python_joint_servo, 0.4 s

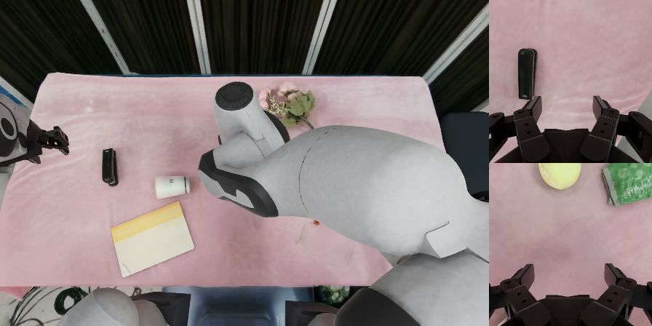R joints 16 12 13 -133 -9 144 28, 453 5 111, 2 -4 -100, -59 -81 3, 85. L joints 55 -1 -24 -139 3 139 138, 412 507 177, -1 5 -100, -43 90 5, 62. Camera 152 -16 868, 36 2 -93, 6 -100 0
right.servo_j([0.283, 0.216, 0.234, -2.323, -0.165, 2.522, 0.494])
right.gripper.move(0.085)
left.servo_j([0.967, -0.017, -0.426, -2.426, 0.060, 2.419, 2.405])
left.gripper.move(0.062)

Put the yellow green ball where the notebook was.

right.servo_j([0.120, 0.372, 0.227, -2.083, -0.127, 2.434, -0.020])
